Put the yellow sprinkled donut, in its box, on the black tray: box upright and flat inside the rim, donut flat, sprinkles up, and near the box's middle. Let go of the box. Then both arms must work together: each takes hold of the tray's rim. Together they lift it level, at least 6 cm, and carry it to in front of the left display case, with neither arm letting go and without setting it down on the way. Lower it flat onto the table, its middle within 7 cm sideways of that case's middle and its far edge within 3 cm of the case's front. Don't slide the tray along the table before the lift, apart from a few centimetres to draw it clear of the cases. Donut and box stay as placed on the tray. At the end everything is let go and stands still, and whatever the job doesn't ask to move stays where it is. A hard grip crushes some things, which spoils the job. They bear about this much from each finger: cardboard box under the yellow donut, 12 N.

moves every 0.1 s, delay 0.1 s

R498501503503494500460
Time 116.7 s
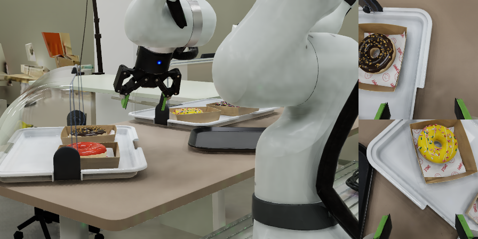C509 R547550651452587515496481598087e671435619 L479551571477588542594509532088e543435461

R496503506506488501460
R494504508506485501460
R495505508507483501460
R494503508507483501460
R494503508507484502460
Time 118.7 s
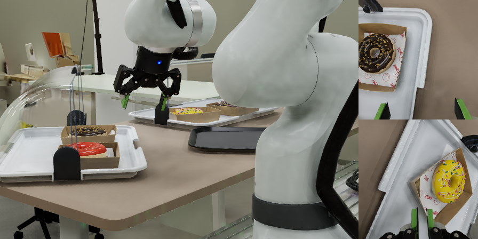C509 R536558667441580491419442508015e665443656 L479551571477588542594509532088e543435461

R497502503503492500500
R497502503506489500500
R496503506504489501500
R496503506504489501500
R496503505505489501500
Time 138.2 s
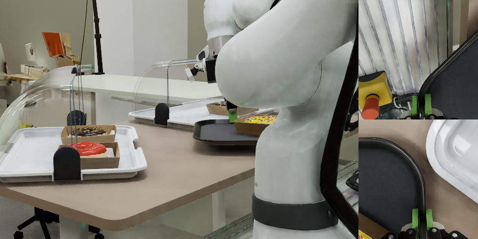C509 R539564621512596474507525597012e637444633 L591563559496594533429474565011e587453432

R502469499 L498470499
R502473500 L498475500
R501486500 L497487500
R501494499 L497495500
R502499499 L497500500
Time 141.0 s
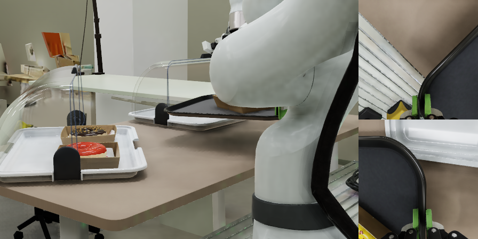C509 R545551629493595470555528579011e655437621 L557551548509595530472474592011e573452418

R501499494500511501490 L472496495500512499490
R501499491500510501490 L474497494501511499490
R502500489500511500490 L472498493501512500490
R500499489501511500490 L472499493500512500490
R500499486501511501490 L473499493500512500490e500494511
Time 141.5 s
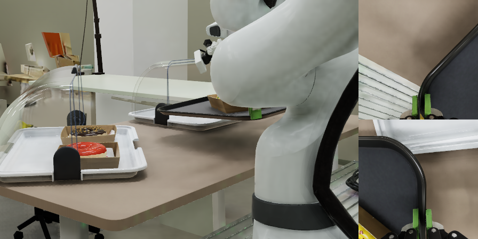C509 R547551624487595473571528564011e660436615 L540550543515595527494473596011e570449420

R500500484500511501490 L472499492500512500490e500493514
R499500483500511501490 L472499491500512499490
R498500481500511501490 L473499490500512499490
R498501479501511501490 L471500490500512499490
R497501476501511501490 L471501488500512499490
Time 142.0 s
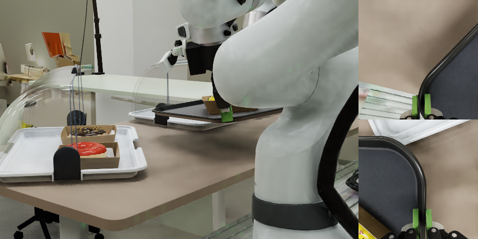C509 R548551615482595476583528548011e664436610 L524551537521595523515474595011e568446426

R497501475501511501490 L471501488500512499490
R497502474500511501490 L471500489500512500490
R496502473500511501490 L471501488500512500490
R496503472501512501490 L471502489500512500490
R495503470501512501490 L470503489501513499490
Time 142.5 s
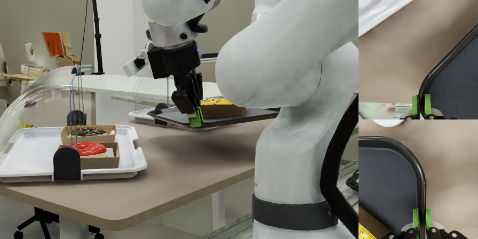C509 R547553601477595480592528529011e666436606 L507553529525595518534474590011e563441433

R496503478501509501490 L478503492500510499490
R495508481500507501490 L481508495500509499490
R494515481500508500490 L480514495500509500490
R494522484501506501490 L484523496500507500490
R495523493501503501490 L492524500500504500490
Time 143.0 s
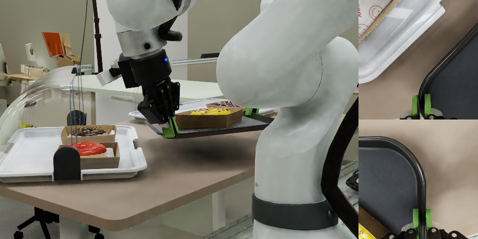C509 R546558590475595484595528516011e663437605 L497558524528595514547474584011e555438441

R496514500 L498514503
R496512500 L500512502
R497511501 L501512502
R498515501 L502515502
R497510502 L501510503
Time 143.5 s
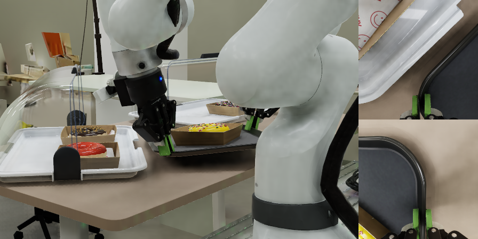C509 R546568588474595485595528514011e655437611 L496567524528595513549475584011e549436447

R496506501 L500506503
R498506500 L501507502
R498508500 L501509502
R498505500 L501506502
R498504500 L501505502
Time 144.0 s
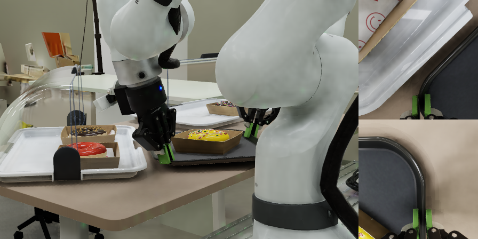C509 R545571589474595485595528514011e650438616 L495571524528595513549474583010e547436450

R498504500 L501505502
R498505500 L501506502
R498505500 L501506503
R499503500 L501504503
R499501499 L501502502
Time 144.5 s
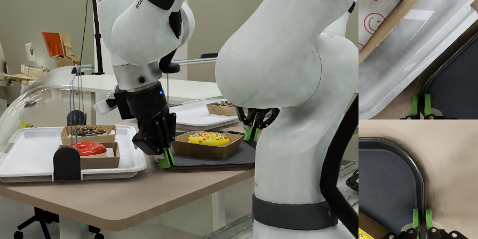C509 R545573589474595485595528514011e648439618 L495572524528595513549474583010e545436451

L501502502
L501502502
L501502502
L501502502
L501502502
L501502502
R499501499499500500515 L501501502501500500517
R500500499499500500515 L500500502501500500517
R502491500500500500515 L498491501500500500517
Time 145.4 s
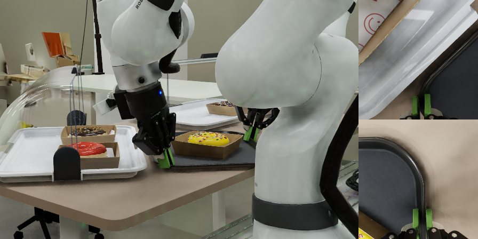C509 R545573589474595485595528514015e650438617 L495572524528595513549474583012e546436451

R505482502500500500508 L496482499500500500515
R506473504 L494474496500500499506
R506471503 L494473494
R505473504 L493475495
R505474505 L493475497
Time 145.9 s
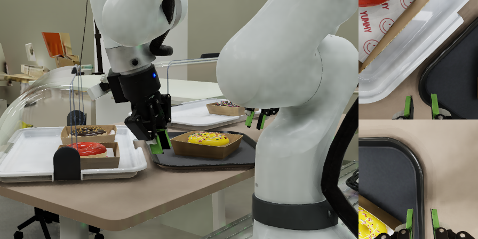C509 R549562591474595485595528514026e662437605 L492561523528595514549473583028e550436446

R503484502 L497485498
R501494500 L500495498
L502502499
R497499500
R497498500
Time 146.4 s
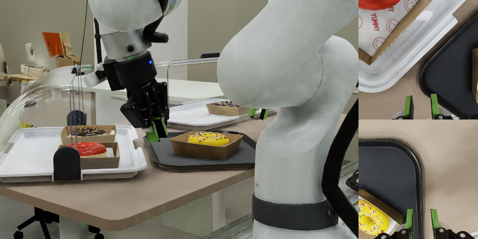C509 R550558591475596485595528514026e668437601 L491557522529595514548473583028e552437444

R497498500
hold
hold
hold
hold
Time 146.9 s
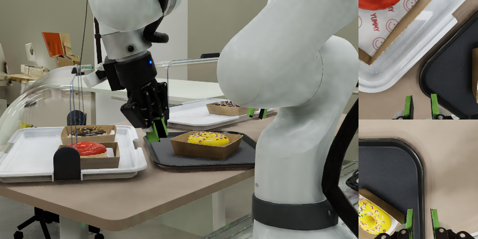C509 R549558591474595485595528514026e668437601 L491557522529595514549473583028e552437444

hold
hold
hold
hold
hold
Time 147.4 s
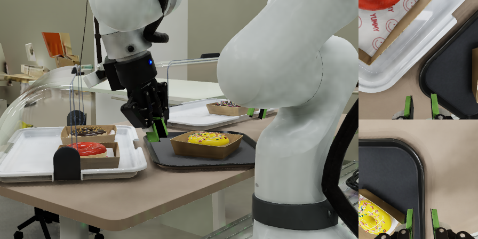C509 R549558591474595485595528514026e668437601 L491557522528595514549473583028e552437444

hold
hold
hold
hold
hold
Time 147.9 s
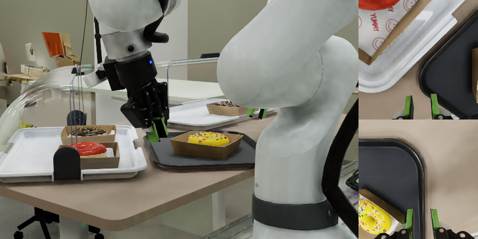C509 R549558591474595485595528514026e668437601 L491557522528595514549473583028e552437444

done
